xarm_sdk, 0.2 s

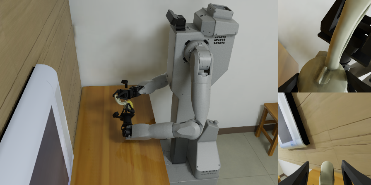R 520 78 293, 75 60 29, 67 -67 -32, 48. L 451 73 187, -4 -95 32, -46 31 84, 66. Camera 536 1577 1343, -10 -82 -56, -99 12 0
right.set_servo_cartesian([520.5, 77.7, 292.7, -48.2, -64.6, -90.0])
right.set_gripper_position(454)
left.set_servo_cartesian([451.3, 73.4, 187.4, 68.8, -26.3, 7.5])
left.set_gripper_position(623)

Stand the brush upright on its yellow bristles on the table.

right.set_servo_cartesian([512.1, 69.3, 293.5, -48.6, -64.7, -89.7])
right.set_gripper_position(470)
left.set_servo_cartesian([452.0, 77.1, 186.3, 68.8, -28.5, 7.0])
left.set_gripper_position(238)
